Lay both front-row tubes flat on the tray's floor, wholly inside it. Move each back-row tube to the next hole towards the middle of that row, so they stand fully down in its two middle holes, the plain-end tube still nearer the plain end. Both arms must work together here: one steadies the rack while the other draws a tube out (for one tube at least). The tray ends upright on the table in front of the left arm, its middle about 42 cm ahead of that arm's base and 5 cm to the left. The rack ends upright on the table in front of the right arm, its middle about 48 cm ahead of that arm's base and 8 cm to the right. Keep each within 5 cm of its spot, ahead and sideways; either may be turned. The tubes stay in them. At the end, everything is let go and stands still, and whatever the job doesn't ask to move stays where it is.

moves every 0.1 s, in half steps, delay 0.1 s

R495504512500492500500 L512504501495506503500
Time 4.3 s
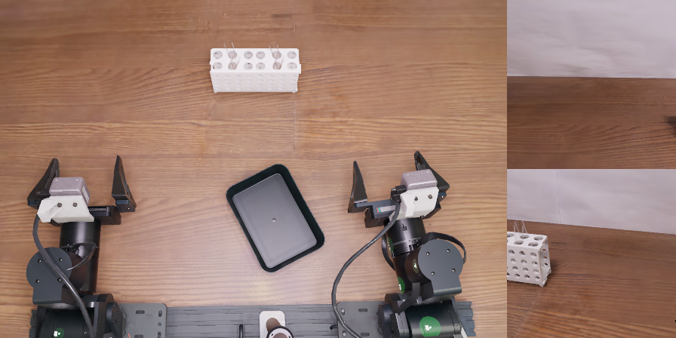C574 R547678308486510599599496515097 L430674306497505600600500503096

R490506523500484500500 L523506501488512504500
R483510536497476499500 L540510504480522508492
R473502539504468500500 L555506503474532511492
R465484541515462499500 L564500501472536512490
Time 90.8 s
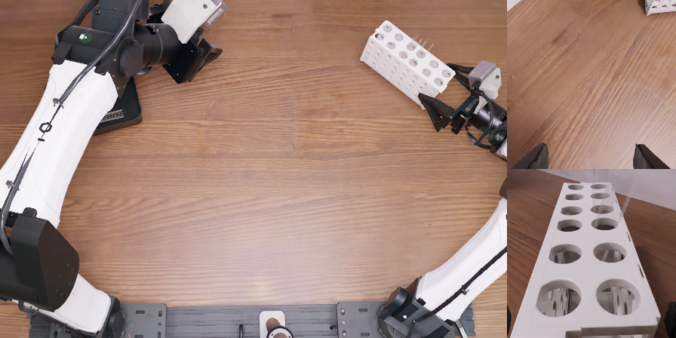C574 R582708356430516569570500571085 L477668353554571545564499423046

R522496482500506500500
R536490466500510500500
R543484453498514501500
R527484461498510501500
R528454463502510499500
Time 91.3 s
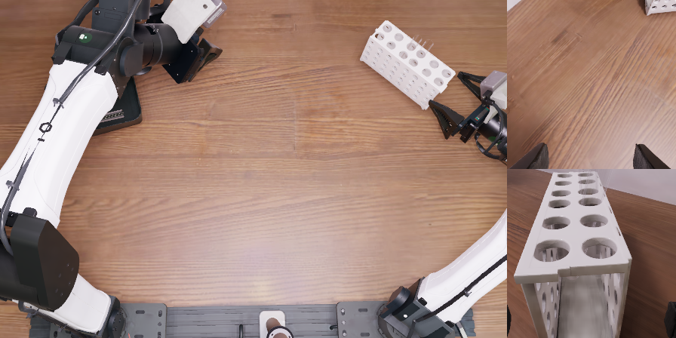C574 R589709350435517574576502565085 L477668353554571545564499423046

R532430461503510496500
R527424461503508496500
R525430465504508498500
R508458476
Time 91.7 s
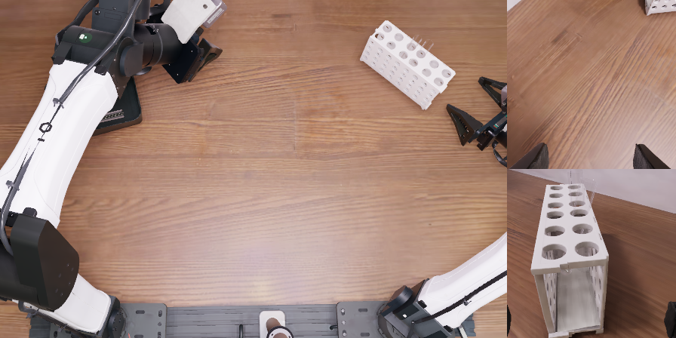C574 R596701346440517578579498561085 L477668353554571545564499423046

R496478484
R488486490
R489484492
R489484492
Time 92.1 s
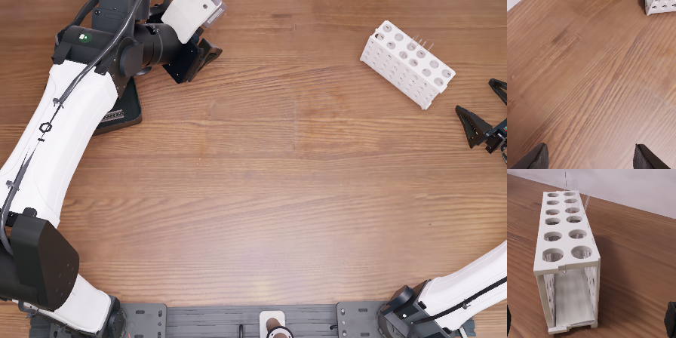C574 R596700345441516579580499560085 L477668353554571545564499423046

R489484492
R493484495
R495486498
R497492499
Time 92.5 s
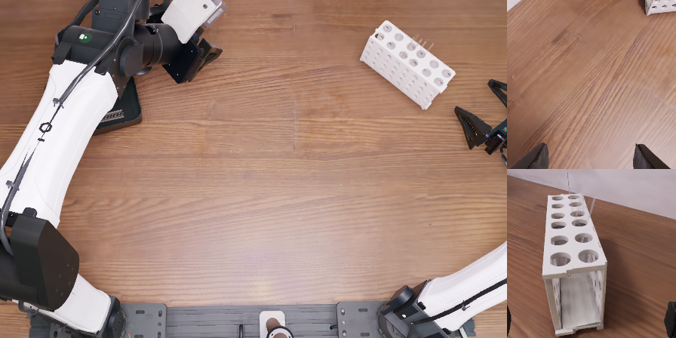C574 R595698344440516579579499561085 L477668353554571545564499423046

hold
hold
hold
hold
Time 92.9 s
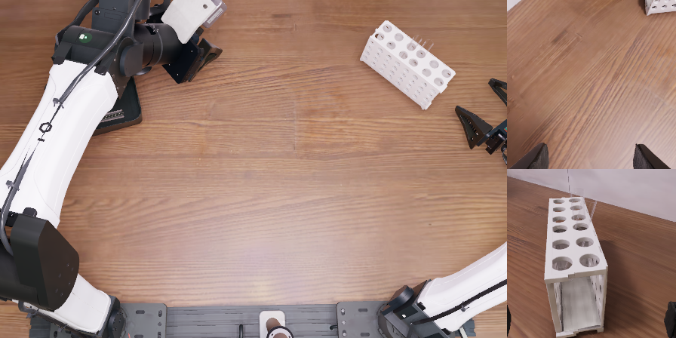C574 R595698344440516579579499561085 L477668353554571545564499423046

hold
hold
hold
hold
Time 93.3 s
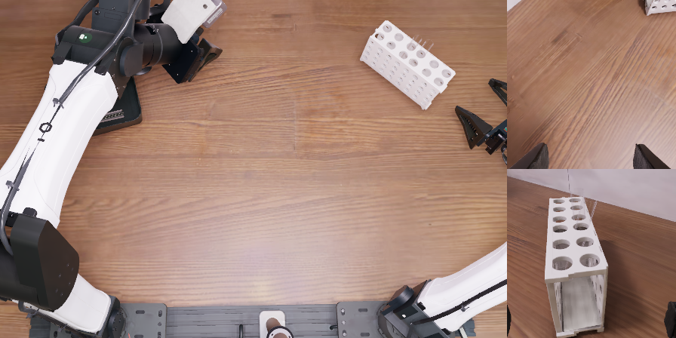C574 R595698344440516579579499561085 L477668353554571545564499423046

hold
hold
hold
hold
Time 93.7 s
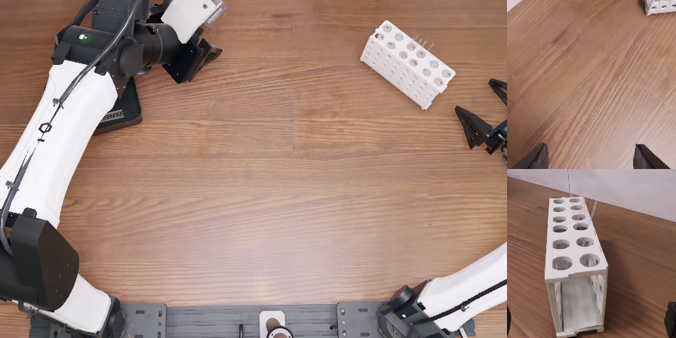C574 R595698344440516579579499561085 L477668353554571545564499423046

hold
hold
hold
hold
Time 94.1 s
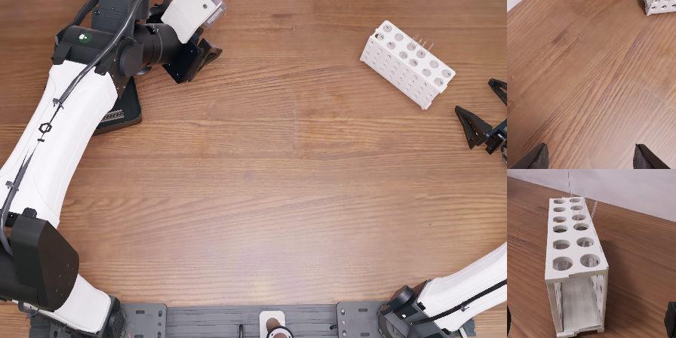C574 R595698344440516578579499561085 L477668353554571545564499423046

done
